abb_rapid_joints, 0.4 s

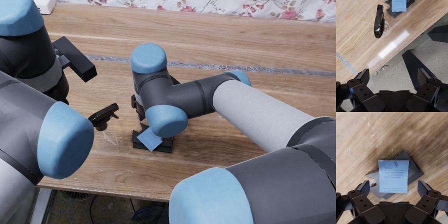R joints -157 -67 105 -128 -90 63, 477 97 63, -1 0 -100, -65 -76 0, 85. L joints -204 -116 116 -90 -89 17, 334 252 302, 2 2 -100, -66 -75 -2, 85. Camera 13 8 877, 54 5 -84, 10 -99 0
T_ROB_R: MoveAbsJ [-157.1,-66.6,105.0,-128.1,-89.9,63.1], vmax, fine, tool0;
T_ROB_R: g_MoveTo 84.7;
T_ROB_L: MoveAbsJ [-203.9,-116.5,116.0,-90.0,-88.9,17.1], vmax, fine, tool0;
T_ROB_L: g_MoveTo 85.0;

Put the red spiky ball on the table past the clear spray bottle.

T_ROB_R: MoveAbsJ [-160.6,-67.5,105.7,-128.0,-90.0,59.6], vmax, fine, tool0;
T_ROB_R: g_MoveTo 84.5;
